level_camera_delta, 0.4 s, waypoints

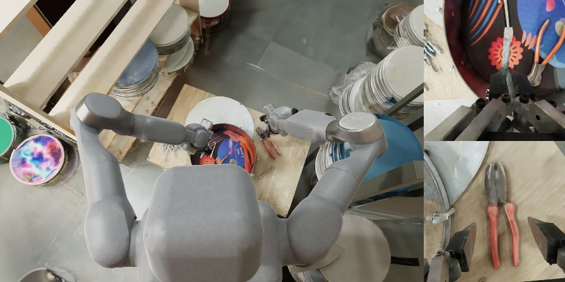R 247 1338 487, -3 99 13, 87 -4 49, 62. L -57 1267 383, 7 99 11, 88 -1 -47, 5. Camera 1415, -2 95 33, 100 2 0

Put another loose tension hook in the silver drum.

R503506501499498500501 L505499500500498499495
